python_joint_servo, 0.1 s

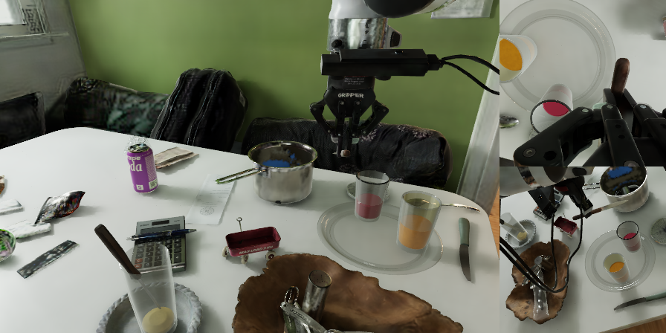R joints -11 11 20 -125 -3 136 57, 550 87 197, -1 2 -100, 73 68 1, 12. Camera 229 557 428, 71 -56 -43, -63 -78 -3
arm.servo_j([-0.190, 0.185, 0.344, -2.177, -0.052, 2.376, 0.990])
arm.gripper.move(0.012)

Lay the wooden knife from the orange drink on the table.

arm.servo_j([-0.065, 0.325, 0.262, -2.108, -0.272, 2.463, 1.432])
arm.gripper.move(0.000)
